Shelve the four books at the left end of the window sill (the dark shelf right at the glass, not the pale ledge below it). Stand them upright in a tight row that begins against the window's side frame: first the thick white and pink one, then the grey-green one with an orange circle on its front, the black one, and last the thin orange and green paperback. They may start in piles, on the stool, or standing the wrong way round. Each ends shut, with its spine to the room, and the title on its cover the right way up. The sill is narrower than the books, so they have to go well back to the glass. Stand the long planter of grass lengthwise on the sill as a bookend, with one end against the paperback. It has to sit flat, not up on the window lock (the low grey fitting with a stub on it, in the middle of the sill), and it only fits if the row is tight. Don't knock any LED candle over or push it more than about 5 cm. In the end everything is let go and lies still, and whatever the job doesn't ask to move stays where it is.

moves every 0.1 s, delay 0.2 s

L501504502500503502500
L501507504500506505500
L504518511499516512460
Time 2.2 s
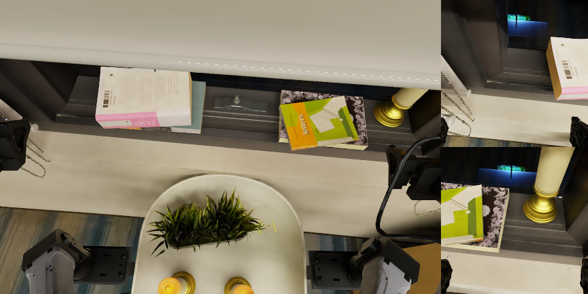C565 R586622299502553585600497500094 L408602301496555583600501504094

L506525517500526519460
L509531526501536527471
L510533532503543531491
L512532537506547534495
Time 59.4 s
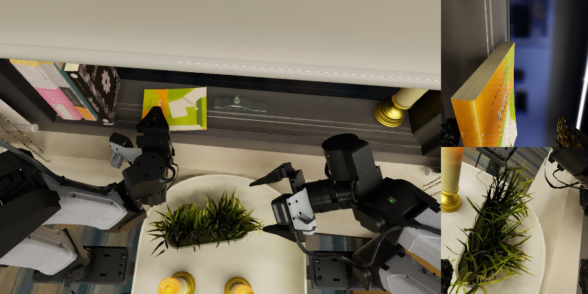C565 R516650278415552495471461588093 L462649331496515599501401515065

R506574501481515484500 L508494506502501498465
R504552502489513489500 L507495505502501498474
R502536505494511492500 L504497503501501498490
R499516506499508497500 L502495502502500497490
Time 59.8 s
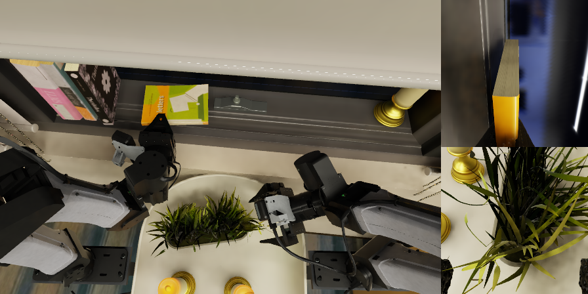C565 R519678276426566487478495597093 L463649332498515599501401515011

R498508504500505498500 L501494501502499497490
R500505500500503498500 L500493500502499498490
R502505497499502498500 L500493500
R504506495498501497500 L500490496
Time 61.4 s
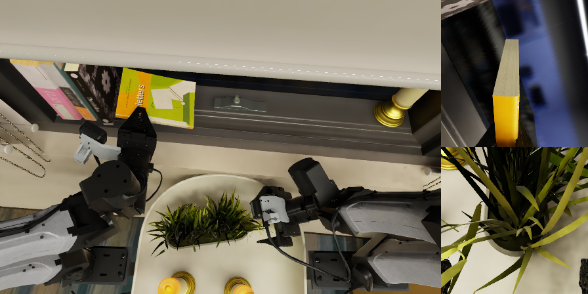C565 R520685277429569491486499599093 L456624322497505600540409506011

L477489495496503567490
L478492497496502562490
L480494499496502557490
L488501503496502544490
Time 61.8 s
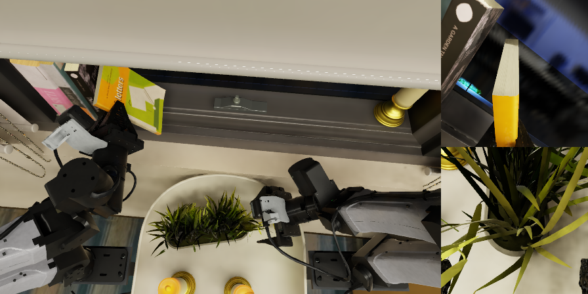C565 R520685277429570491486499599093 L446617321493502600584446507011

L495504506496503533490
L501505505497504521490
L503504504498504512490
L504503501498503507490
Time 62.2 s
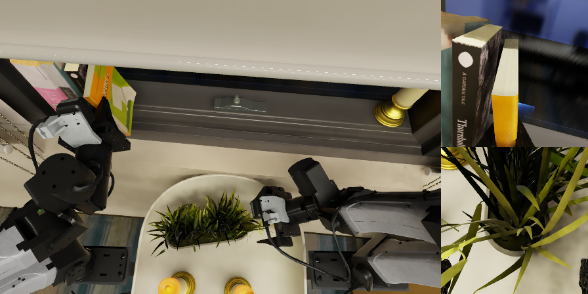C565 R520685277429570491486499599093 L440615322491501600598483509011

L503502500499502503490
L502502499
L502501499
L502501499
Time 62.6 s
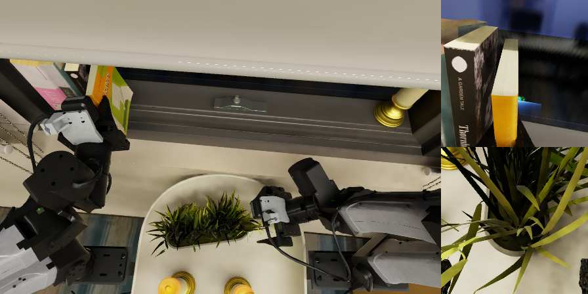C565 R520685277429570491486499599093 L440616323493501600599490508011

L502501499
L501502499
L501502500
L500502500
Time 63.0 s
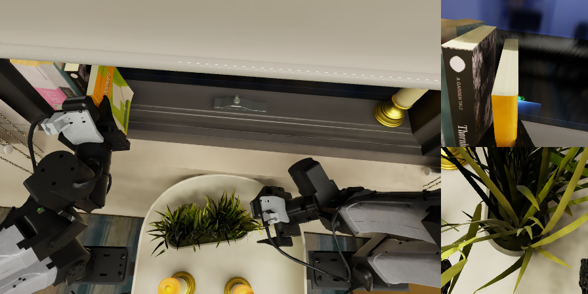C565 R520685277429570491486499599093 L441616323493502600599491507011

L500502500
hold
hold
hold
hold
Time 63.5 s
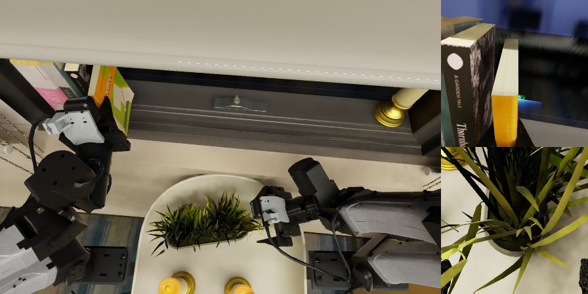C565 R520685277429569491486499599093 L441616323494502600599491507011

hold
L501501503
L501502506
L501504515
L501505524
L500504530503500497490
L502500532505502496490
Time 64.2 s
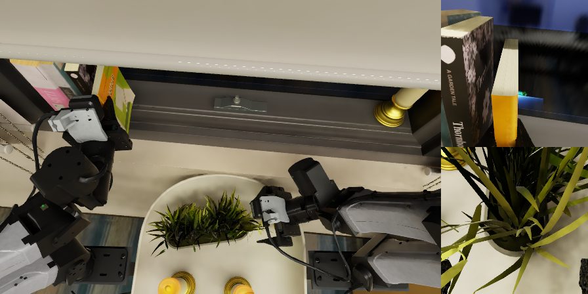C565 R519685277429569491486499599093 L441619325493505600600494507011

L501494529507503495490
L500494526507503495490
L498495520506503497490
L496496515505502498490
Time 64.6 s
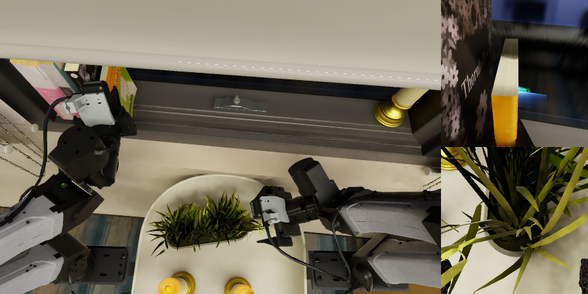C565 R519685277429569491486499599093 L440624336492507599599494509011

L492496510504502498490
L489496507503502499490
R499501500 L487497505
R498502500 L488498504
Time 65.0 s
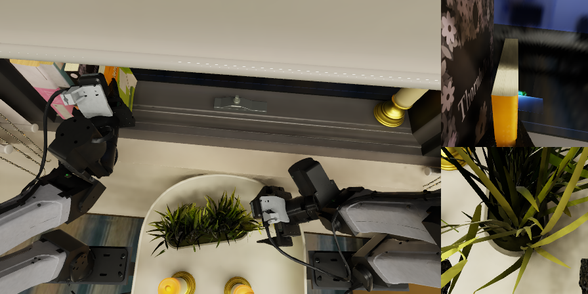C565 R519685277429569491486499599093 L438625340493505600599492508011

R493506501 L490499502
R488511501 L488501503
R480519501500501500500 L489503504
R474523504502503500500 L490506505
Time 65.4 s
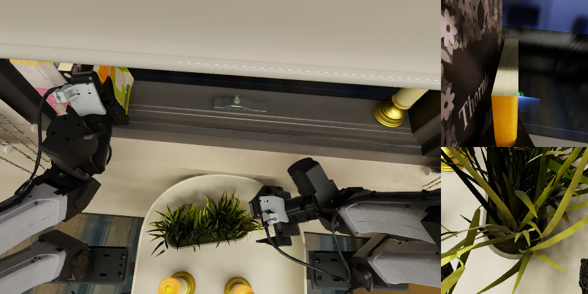C565 R518685277428569490485498599093 L436625341496504600600492505011

R469523508504504501500 L492507505501497500490
R467520513505506503500 L492507505500496500490
R468515517506506504500 L492506504500496500514
R468512517506506504500 L493504504500496500513
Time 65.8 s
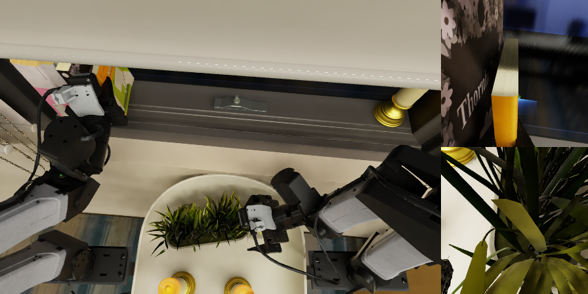C565 R513694273431571486482502598093 L435626342497502600600491503011

R472506518506505505500 L495503503500496500510
R477505516505505504500 L497498500501496500500
R484503515504505503460 L499495499502496499500
R488502512503504502460 L499495499502496499500
